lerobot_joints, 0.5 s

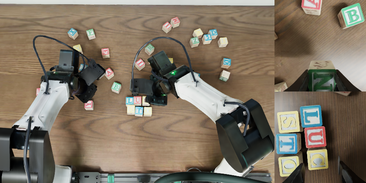R joints 30 105 67 -37 -17 -55, 302 -16 70, 6 37 -93, 100 -5 4, 39. L joints -4 91 55 -37 12 37, 326 195 83, 27 -22 -94, -67 -74 -1, 29. Camera 24 36 911, 33 -2 -94, 0 -100 2
{"right_j1.pos": 30.2, "right_j2.pos": 105.1, "right_j3.pos": 66.7, "right_j4.pos": -36.9, "right_j5.pos": -16.8, "right_j6.pos": -54.9, "right_grip.pos": 40, "left_j1.pos": -3.5, "left_j2.pos": 91.3, "left_j3.pos": 54.7, "left_j4.pos": -36.6, "left_j5.pos": 12.4, "left_j6.pos": 37.0, "left_grip.pos": 29}

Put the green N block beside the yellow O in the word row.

{"right_j1.pos": 23.9, "right_j2.pos": 106.2, "right_j3.pos": 72.3, "right_j4.pos": -35.9, "right_j5.pos": -11.1, "right_j6.pos": -34.8, "right_grip.pos": 48, "left_j1.pos": -14.7, "left_j2.pos": 89.4, "left_j3.pos": 57.7, "left_j4.pos": -40.6, "left_j5.pos": 12.9, "left_j6.pos": 39.2, "left_grip.pos": 24}
